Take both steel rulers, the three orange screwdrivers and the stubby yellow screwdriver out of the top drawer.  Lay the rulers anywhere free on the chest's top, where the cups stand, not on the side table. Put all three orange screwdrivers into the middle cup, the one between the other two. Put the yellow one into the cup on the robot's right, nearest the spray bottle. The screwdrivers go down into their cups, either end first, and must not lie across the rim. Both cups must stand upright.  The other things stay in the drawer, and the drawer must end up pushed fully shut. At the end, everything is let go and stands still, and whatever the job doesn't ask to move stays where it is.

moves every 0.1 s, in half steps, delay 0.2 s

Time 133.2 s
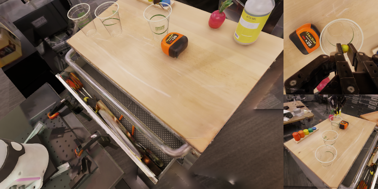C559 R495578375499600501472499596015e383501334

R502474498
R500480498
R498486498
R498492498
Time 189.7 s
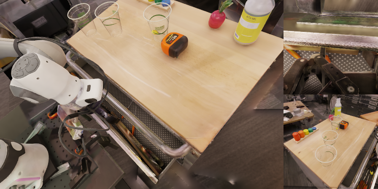C559 R442645310524597498431519570066e315543319

R517502487
R500500500500500500500
hold
hold
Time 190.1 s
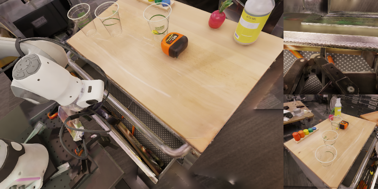C559 R443645309524597498431519570066e316543320

hold
R502500500
R504500498
R506500496e511490511
R508500493e517486517
R509500491
R511500489
R515500487
R517498485e530480528
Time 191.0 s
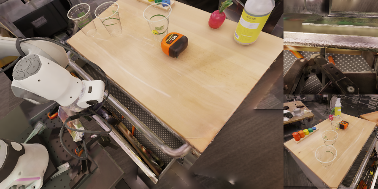C559 R443645309524597498432518571066e316542321

R519498483e532480530
R521498481
R521498481
R521498481
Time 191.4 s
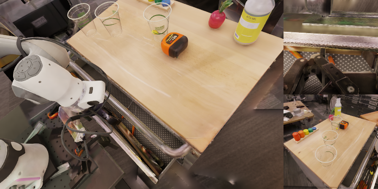C559 R443645309523597499431517571066e318541322

R521496481496500494500
R521496481496500494500
R521496481496500494500
R521496481496500494500
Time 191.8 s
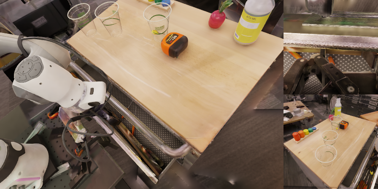C559 R443645309522598500431515571066e319539324

R521496481496500494500
R521496481496500494500
R519492479492498497500
R519486479490498497500
R517482477488496499500
R517478477488496499500
R515472477484498499500
R513468477480498497500e506478502
R513464477476500498495e500480498
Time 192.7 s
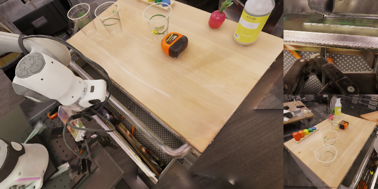C559 R443645308520598497429517568066e320539324

R513464479474500496495
R513466479472502496494
R517466477472502496500
R517470479472502498495
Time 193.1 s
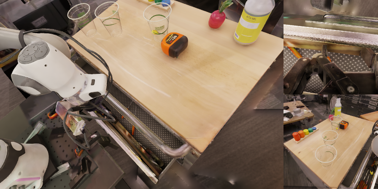C559 R441643308517598488427520565061e320536324

R517470479470502500500
R517476479478502497500
R521478477484504495500
R521484477490504495500
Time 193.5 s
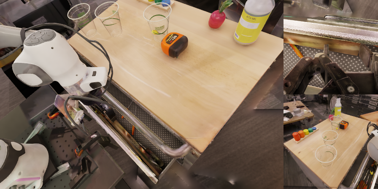C559 R440641308514596477425526561056e320535324

R521484477492504495500
R521484477494504494500
R521484477494506494500
R521484477494506494500
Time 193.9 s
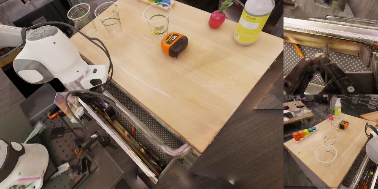C559 R440640308514596474425527560056e320535324

R521484477494506494500
R518484475492514495500
R518484473490522493500
R518484473490530493500
R518486473487534491500
R518486475489534491500
R521486477489532491500
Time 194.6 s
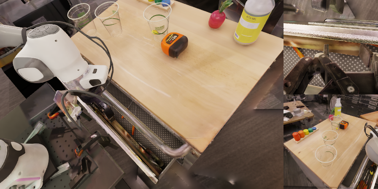C559 R439640307512595471430529565056e320534324

R521484477497524484500
R523484479505518480500
R523484479510512473500
R523482477514510469500
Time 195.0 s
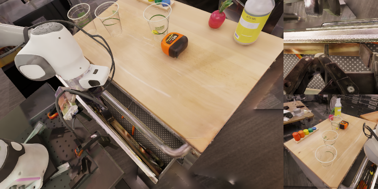C559 R439640307510594469439531573056e321534324

R518482473516506465500
R516480471516506465500
R516478471516506465495
R516478473516506465495
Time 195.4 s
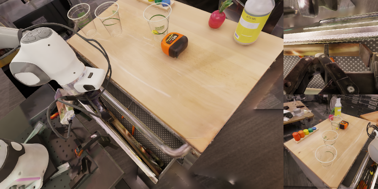C559 R440640308519596479445529578056e316535320

R518476473516506465500
R520476469516508465500e462496446
R518474469516508467500e467494450
R518474467516508467500
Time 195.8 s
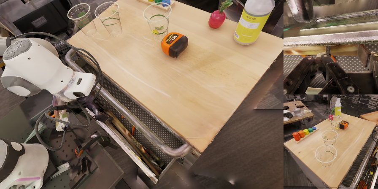C559 R440640309529595487448527581051e311536313

R516474467510500471500
R516474469502490474500
R518472471495482478500e477510461
R520472475491476481500e480512465
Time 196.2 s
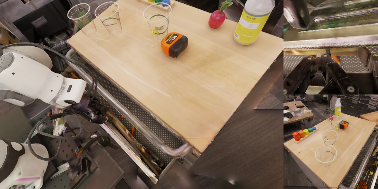C559 R440639309541591496452526584051e307536307

R523472479491474481500
R523474480491472481500
R523474480489472481500
R523474484489470481500e479528459
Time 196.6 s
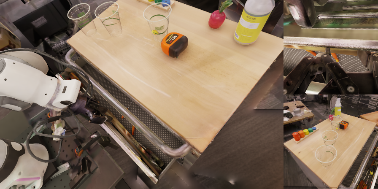C559 R440638309545589498445530578051e304536302

R523474484485478489500e493514486
R521478483480486497500
R521480481474494504500
R519482481473500510500
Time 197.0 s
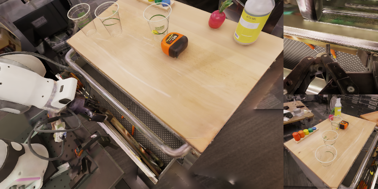C559 R440638309549587500437536569051e303538300

R519486479473506514500e540468566
R519490479473510516500e545466573
R517492479473510516495
R517492479475512516495
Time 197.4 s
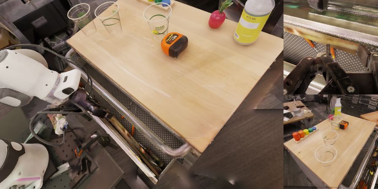C559 R440636310545589490432541561051e305535303

R517490477481510509500
R518488473488508503500
R516488473492508499500
R516488471494506496500
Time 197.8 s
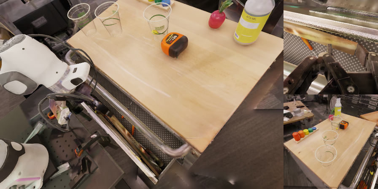C559 R440637311536591480430541559046e310531311

R516488471494506496500
R516486471496506496500
R516486471496506496500
R516486471496506496500
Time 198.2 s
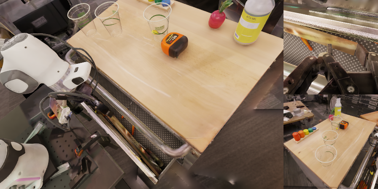C559 R440637311536591479430541559046e311531312

R516490469490506505500
R516492467487504513500
R520492467485504519500
R524494470483504521500
R526496470483502523500
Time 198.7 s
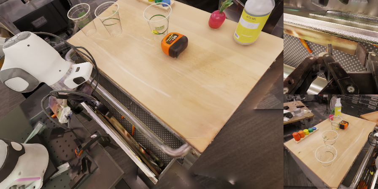C559 R439637310531592477428539558046e312531313

R528496470481498523500
R528494468483502519500
R528492466485508513500
R526490464488516505500
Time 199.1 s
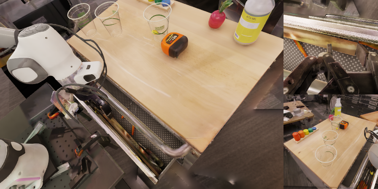C559 R439639309517594470424532557046e319529321

R526488462488522499500
R526486462488526493500
R526486462487530491500
R528484462489530491500
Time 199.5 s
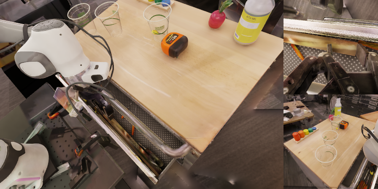C559 R439639309509594467427529562046e324529326

R528484464489532491500
R530484466489524491500
R532486468489516491500
R532486470489508491500
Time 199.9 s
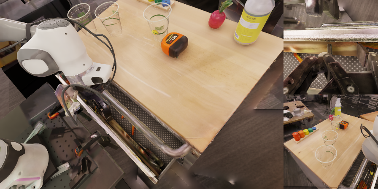C559 R438639307505594465436530571046e325529327

R532486468489506491500
R530486468489504491500
R530486468489504491500
R530486468489504491500
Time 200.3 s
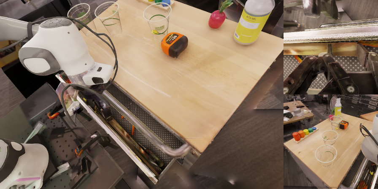C559 R438639308504593465438530573046e326529328

R530486468489504491500
R530486468495502484500
R530484468501502478500
R530484470506502472500
R530484470510500467500
